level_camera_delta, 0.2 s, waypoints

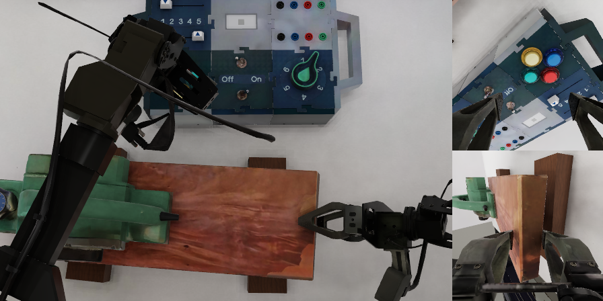R 130 790 31, -85 53 5, 53 85 -4, 40. L -68 723 239, 8 98 16, -73 -6 68, 69. Camera 907, 0 98 17, 100 0 0

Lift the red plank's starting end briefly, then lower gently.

R507527502502500509460 L501497500501500500502
